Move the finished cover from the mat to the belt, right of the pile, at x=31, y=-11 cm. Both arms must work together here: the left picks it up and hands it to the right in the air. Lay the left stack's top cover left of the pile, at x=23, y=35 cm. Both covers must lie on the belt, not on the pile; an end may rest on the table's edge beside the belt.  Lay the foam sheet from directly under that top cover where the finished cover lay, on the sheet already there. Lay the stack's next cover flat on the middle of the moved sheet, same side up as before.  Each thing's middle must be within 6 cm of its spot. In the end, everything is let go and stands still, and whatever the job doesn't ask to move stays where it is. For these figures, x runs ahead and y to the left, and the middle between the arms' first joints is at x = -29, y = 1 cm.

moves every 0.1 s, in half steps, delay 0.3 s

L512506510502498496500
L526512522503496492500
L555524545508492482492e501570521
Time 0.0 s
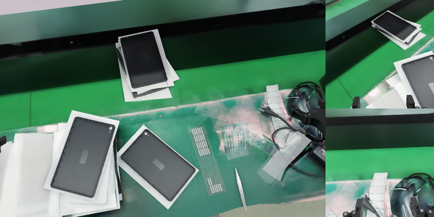C568 R597676325488557581599500515071e577670205 L405650297542558570586499449070e393614173

L577532562511490476492e500590530
L598534576515488469488
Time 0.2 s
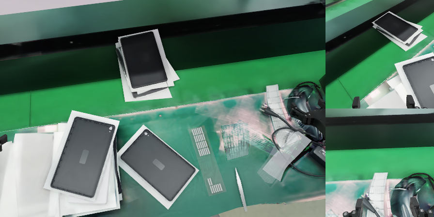C568 R597676325488557581599500515071e577670205 L406651298542557571587498451070e393615174

L604538580515488467493
L613542575515488467489
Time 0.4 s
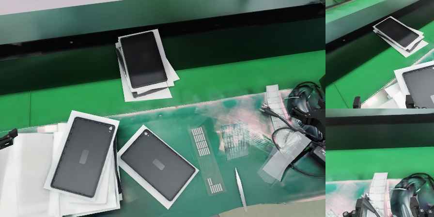C568 R597676325488557581599500515071e577670205 L411654303542552574589494455066e393621176

L616542570517486465492
L623540550515490467488
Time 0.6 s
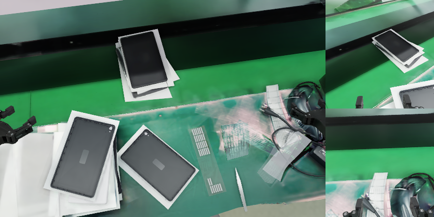C568 R597676325488557581599500515071e577670205 L419657311542544580590487459059e393630180

L623540536514492468492
L605532517506520497491
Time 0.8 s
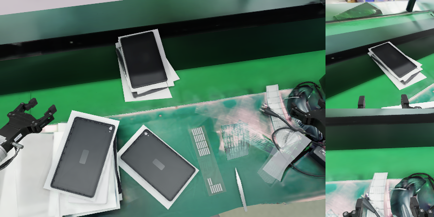C568 R597676325488557581599500515071e577670205 L430662319541534584591480464053e393637185

L588526503500546527495
L567518498501556543493
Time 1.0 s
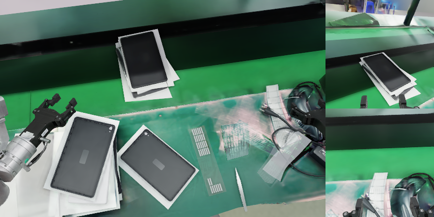C568 R597676325488557581599500515071e577670205 L438665323541526587590474465048e394643188

L567520493500556544495
L568518486501558545493
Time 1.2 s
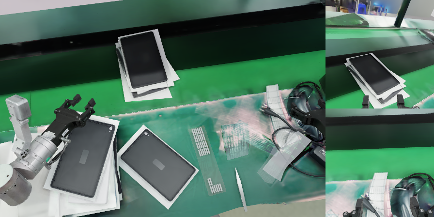C568 R597676325488557581599500515071e577670205 L452669325549524584586474457041e393647195

L570516481503558544495
L569516477503556544493
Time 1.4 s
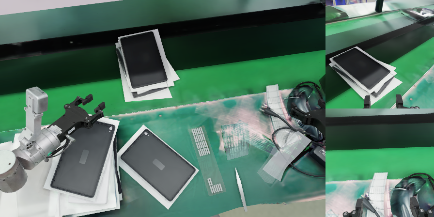C568 R597676325488557581599500515071e577670205 L459672324561532573579486440037e386643204

L569514472503556544495
L571510470503558544493
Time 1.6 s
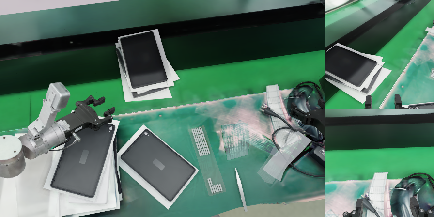C568 R597676325488557581599500515071e577670205 L466674322569542559566497425034e381638215

L570506473504558543495
L577504475504556540493
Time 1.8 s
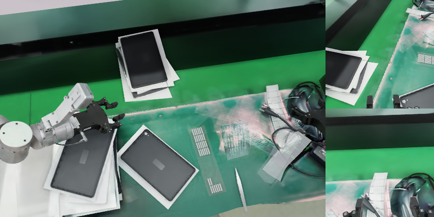C568 R597676325488557581599500515071e577670205 L473677318572554545550506413030e378633226

L583504475503556538495
L576512473501558540493
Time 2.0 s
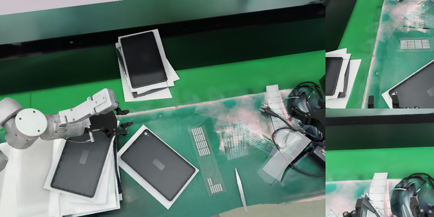C568 R597676325488557581599500515071e577670205 L479679314569566530529512405026e380633237

L566518474501558540495
L552528477503556541493
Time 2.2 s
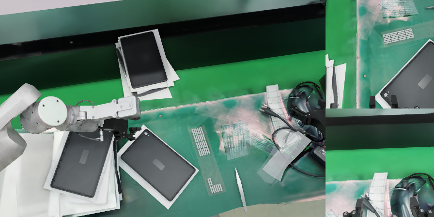C568 R597676325488557581599500515071e577670205 L486681311563576516507515401022e385637249

L542538478503558541495e584454608
L526540481501552537494e573444591
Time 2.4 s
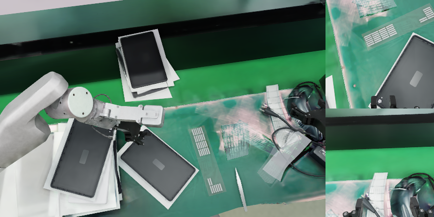C568 R597676325488557581599500515071e577670205 L492684307553585504485514402018e393638261

L512540489502544534500
L504530496502530523500
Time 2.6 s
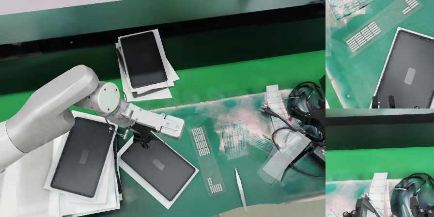C568 R597676325488557581599500515071e577670205 L497687304540591495463511408014e401636272

L501520499502520517500
L499510499500510508500e516474518
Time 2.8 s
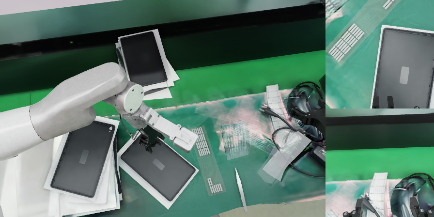C568 R597676325488557581599500515071e577670205 L499692302527596489447505416011e408631281

hold
hold
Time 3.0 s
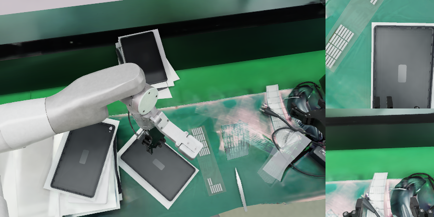C568 R597676325488557581599500515071e577670205 L499695302519597487439501421010e412627285

hold
hold
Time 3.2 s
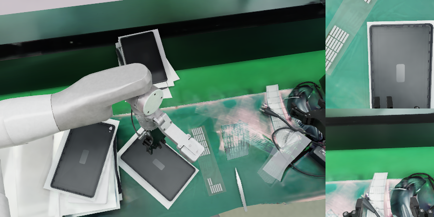C568 R597676325488557581599500515071e577670205 L499695301516598486436500423010e414624286

L513510496
L527518491
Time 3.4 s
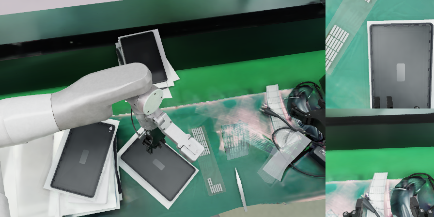C568 R597676325488557581599500515071e577670205 L499695302516598486436500423010e414624287

L553540478
L572556472e566510521
L556564472e557506518
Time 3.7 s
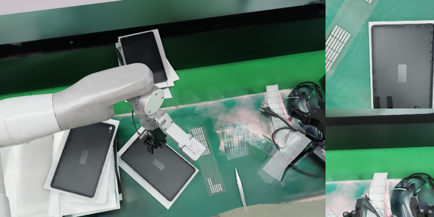C568 R597676325488557581599500515071e577670205 L501696301516598487436500423010e416625287

L529560490
L510544496
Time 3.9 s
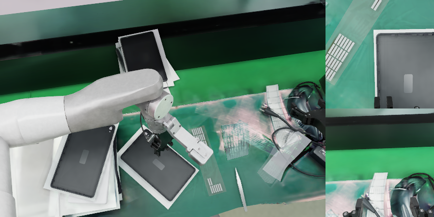C568 R597676325488557581599500515071e577670205 L507701300517598487437500423010e420626288

L505532493
L500518497e505486506
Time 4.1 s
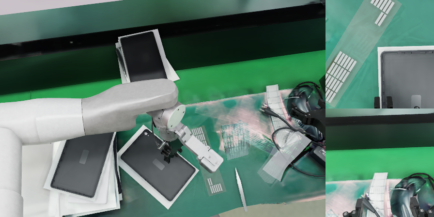C568 R597676325488557581599500515071e577670205 L512707298517598487436500423010e425627290

L500512497e505478509
L497504503501502501490
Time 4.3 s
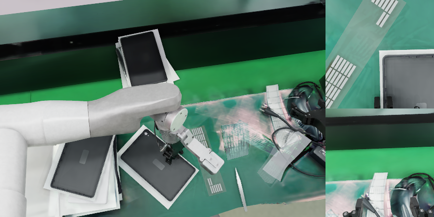C568 R597676325488557581599500515071e577670205 L513711297516598486436500423010e427629290

L497502503501500501490
hold
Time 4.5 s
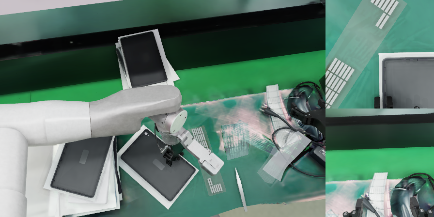C568 R597676325488557581599500515071e577670205 L513712297517598486436500423010e428628290

hold
L503488500
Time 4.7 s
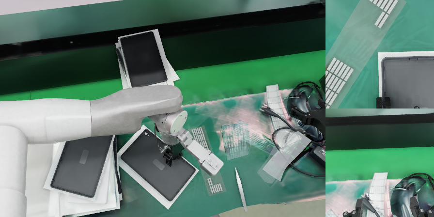C568 R597676325488557581599500515071e577670205 L513713297516598486436500423003e428627291

L504476502
L528468504e524470514
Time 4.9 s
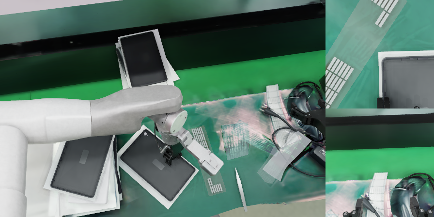C568 R597676325488557581599500515071e577670205 L512713297516598486436500423002e428626291

L548466508e543468517
L541468511
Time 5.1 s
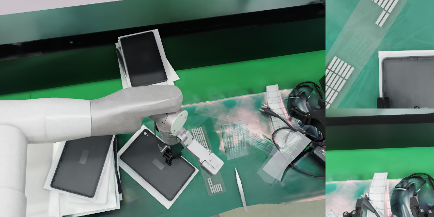C568 R597676325488557581599500515071e577670205 L513712297516598486436499423002e428626291

L525470507
L514480503
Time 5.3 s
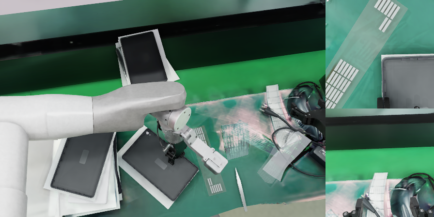C568 R597676325488557581599500515071e577670205 L516708297516598486437499423002e431623292

L507490502
hold
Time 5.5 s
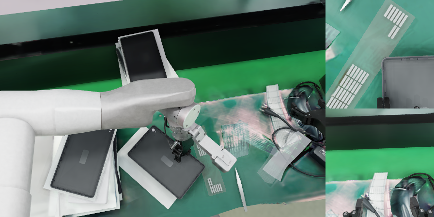C568 R597676325488557581599500515071e577670205 L519706298516598486436500423002e434621294

hold
hold
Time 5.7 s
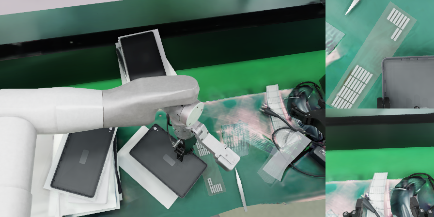C568 R597676325488557581599500515071e577670205 L520704298516598487436500423002e435620294

L497496508497494497499
L494492520496488496499
R493498501496494501500 L486486543490472493499
R486498502491488505500 L482480560485462490499
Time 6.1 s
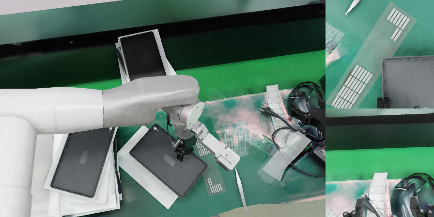C568 R597676325488557581599500515071e577670205 L521704298516598486437500423002e435620294

R473492506483474508494 L474474587479448486499e459500491
R464490509476464509494 L468470598475440482499e458500490
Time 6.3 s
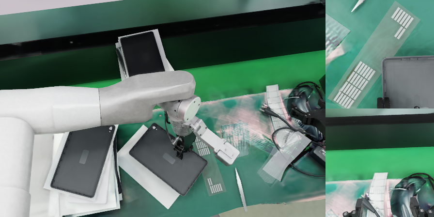C568 R597676325487557581599501515071e577669205 L520702301519597485441499419002e433621293

R461486511470454512490 L463470613477434484499
R453486511466448513493 L463474613475434482499
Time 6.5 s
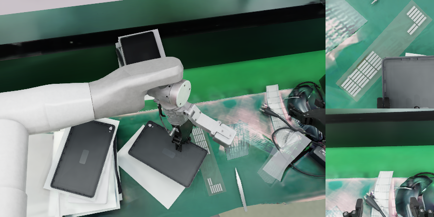C568 R594676325480560577598505522070e582668207 L519700307526595482453495412002e429621293

R457486512464448511490 L471484589489432488499
R456486514463448513493e599370601 L473494571501428499499
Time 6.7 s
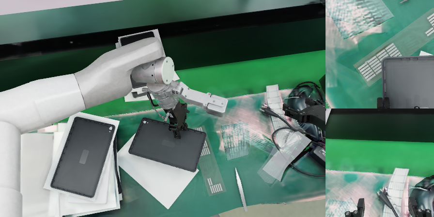C568 R588676325465566567593513535065e592663212 L516697317536591480473489404002e426621292

R451488515470460509489e571380592 L481494547507432502499
R460492515473474500492 L484494545508432500499
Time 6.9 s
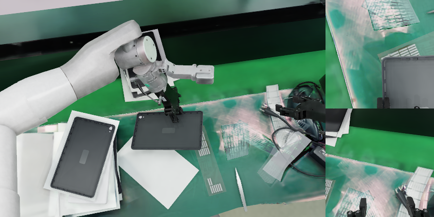C568 R581676325449571549583524551059e603655220 L513694328545588484496484401002e423623290

R431494517493512487486 L484496542508432500499
R419500518511550476489 L487500542506430500499
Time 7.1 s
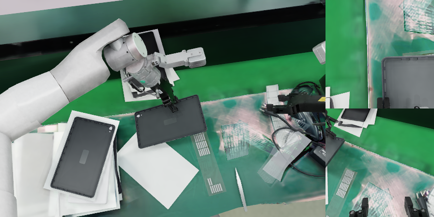C568 R574675325437572530571536561054e611644229 L510693335547588498522486404002e419628288

R422502493510530488493 L489500529506454503499
R420526490507548478489e512500472 L483502538507442505499e522544482
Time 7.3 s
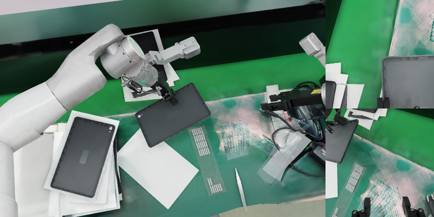C568 R570675327438575522569539560047e614638235 L508692341545588512545489411002e418634284

R393534487508568468490e464556487 L483502543508432503499
R359544478510584464484e426588508 L484502550508424503499e552556482
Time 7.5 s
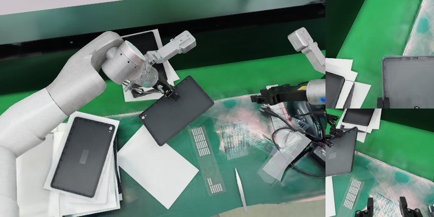C568 R563673330443576531576534556039e614639234 L508692344543588522559491420002e418638283

R330556464510598458489e383610535 L483504549507416502499e558540492
R322558452509606456486e370596563 L478504544507424505499e555524501
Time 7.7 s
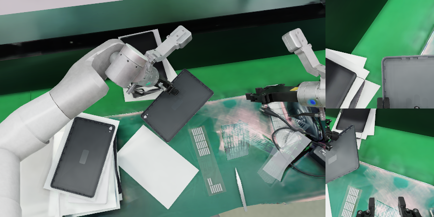C568 R560674332448576539581529550033e615638233 L506692348536588531572495431002e420641281

R318556436507614458491e436410687 L486504532506442503499
R339550420500608462493e449318730 L498502521503466500499
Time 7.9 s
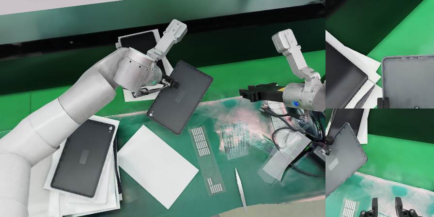C568 R555675335456576548587523543024e612642233 L504692354527586542587497450002e424645280

R392558395487600460500e440262747 L499502514501478501499
R482580383475588455500e447286699 L500502506501490501499
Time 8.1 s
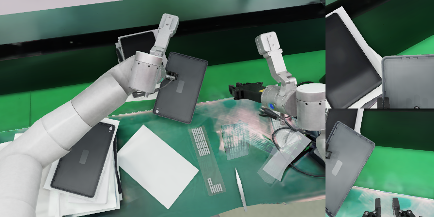C568 R545677340465573559593517534016e607646236 L502692358514585550597500474002e430647280

R556586396472572452500e458324640 Le498494504
R586562428482550457500e471374584
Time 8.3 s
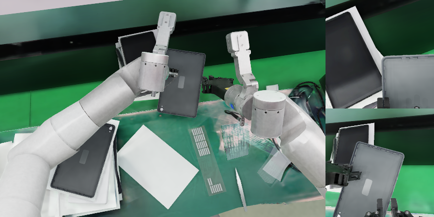C568 R525674342470567568595519523012e604642246 L501692360508585552599500485002e433648280

R558514477498520474500e487434536 L497498503
R511490503503502494500
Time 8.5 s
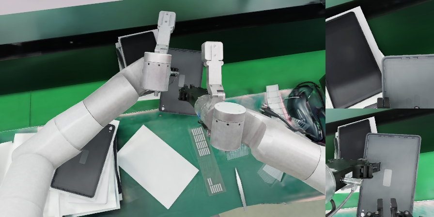C568 R519679334487573567599515503011e600630259 L502692361506585552599500487002e434648281

R499496501
hold
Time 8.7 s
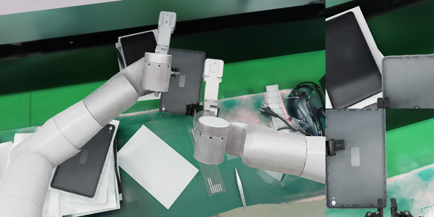C568 R527685328507577563599501488011e598619266 L502692361506585553599500487002e434648281

hold
hold
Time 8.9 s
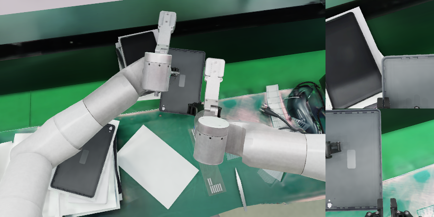C568 R528684328508577564599500488011e598618267 L502692361506585553599500487002e434648281

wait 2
R500508511
R501516521
R503534541
R501550554e474498519
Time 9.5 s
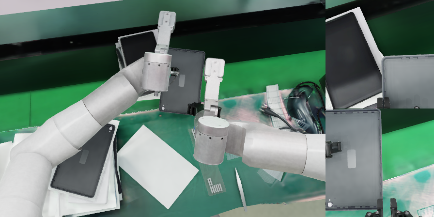C568 R527684329507577564599500488011e598617267 L501692361506585553599500487002e434648281

R503554544e472496517
R504544531
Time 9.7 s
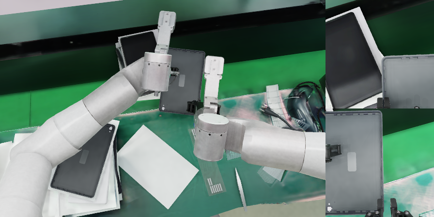C568 R527686332507577564599501488011e597618268 L501692361506585553599500487002e434648281

R502530517
R502524509
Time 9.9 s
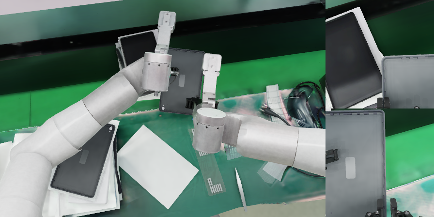C568 R527692336507577563599501488011e595618269 L501692361506585553599500487002e434648281

R500516506
R500512503e491490508
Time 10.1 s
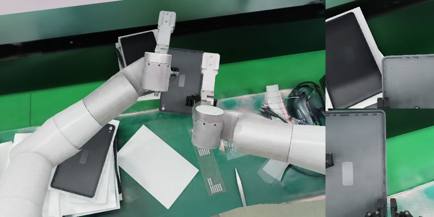C568 R528695339507577564599500488011e593618270 L501692361506585553599500487002e434648281

R500506500501500499490e493484510
R500500503501500499490
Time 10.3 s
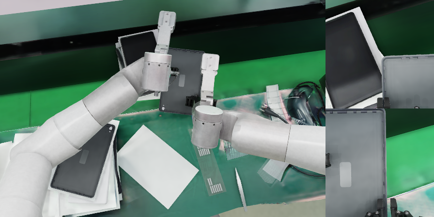C568 R528697340507577564599500488011e592619270 L501692361506585553599500487002e434648281

R500498503
hold
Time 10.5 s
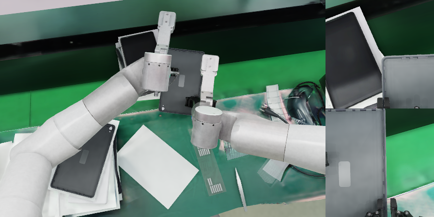C568 R528698340507577564599500488008e592618271 L501692361506585553599501487002e434648281

hold
hold
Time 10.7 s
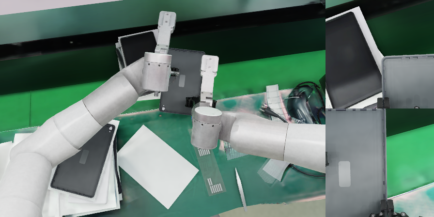C568 R528698340508577564599500488002e591617271 L502692361507585553599500487001e434648281

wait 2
L499498499500500500514
L499496499500500500508
L499482493499500499506
L498470486
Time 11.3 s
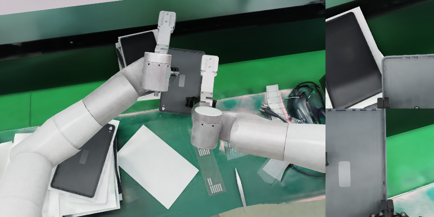C568 R528698340508576564599500488002e591617271 L501692361506585553599500487001e434648281

Re494482508 L483456475500512503500e454470510
Re493480510 L467450465498526504500e426456511
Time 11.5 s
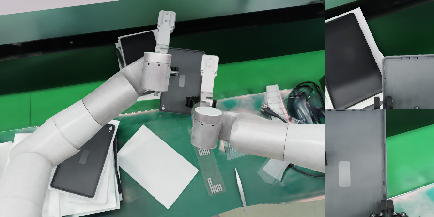C568 R528698340508576564599500488002e591617271 L501691360506585553599500488010e434647281

R515498510496496498500 L432452459500546511500
R531502515489492500500 L414462449497562514500
